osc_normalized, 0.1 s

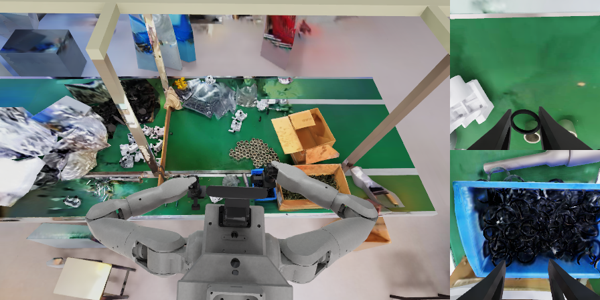R 455 -217 102, 0 0 -100, 100 8 0, 44. L 378 175 60, 0 -11 -99, -4 99 -11, 27. Camera -108 38 1422, 51 0 -86, 3 -100 2

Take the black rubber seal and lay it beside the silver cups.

[0.015, -0.008, 0.004, -0.001, -0.012, -0.004, 0.03, -0.003, -0.005, -0.036, 0.033, 0.000, 0.004, 0.56]
